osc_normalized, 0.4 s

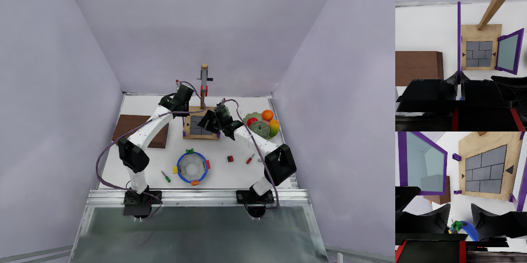R 366 -29 172, 61 48 -64, -4 -78 -62, 60. L 414 91 235, 66 -3 -75, -5 -100 0, 6. Camera -132 25 973, 50 -2 -87, -1 -100 2

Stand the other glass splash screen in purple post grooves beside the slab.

[0.000, 0.000, 0.000, 0.000, 0.000, 0.000, -0.31, -0.030, 0.017, -0.080, 0.002, 0.001, 0.000, 1.00]
